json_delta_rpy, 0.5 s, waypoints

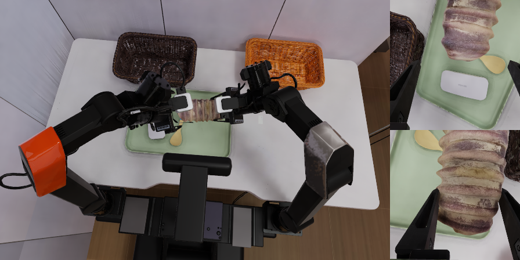R 290 -43 170, 9 72 -69, 92 21 34, 58. L 258 74 213, 44 -42 -80, -89 -30 -33, 94. Camera -41 2 872, 34 1 -94, 9 -100 2

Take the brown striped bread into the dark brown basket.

{"right": {"position": {"x": 4.2, "y": 1.5, "z": 1.3}, "rotation": {"roll": 0.0, "pitch": -0.5, "yaw": 2.0}, "grip": 0.19}, "left": {"position": {"x": -4.7, "y": -15.9, "z": -5.3}, "rotation": {"roll": 1.9, "pitch": 0.4, "yaw": -3.3}}}
